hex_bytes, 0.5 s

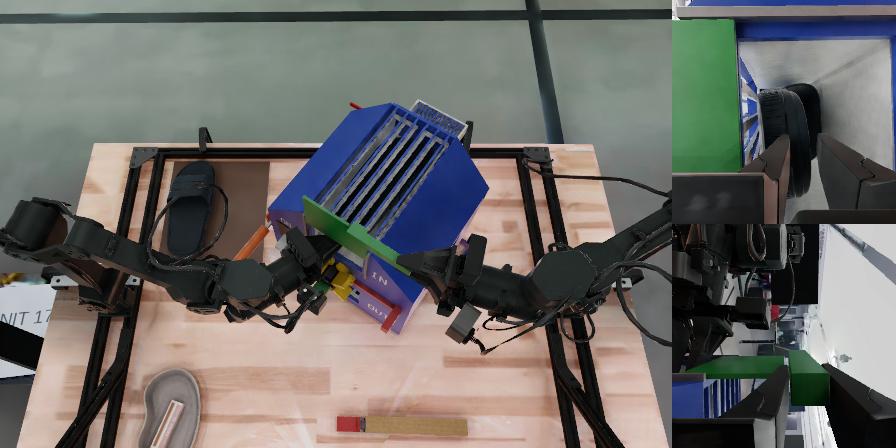R 87 633 243, -95 0 30, 1 -100 1, 16. L -3 759 329, 81 8 58, -8 100 -4, 14. Camera 1020, -1 90 43, 100 1 0

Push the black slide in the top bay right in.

800800800800800800F1581F8096CE7F88067FBD13
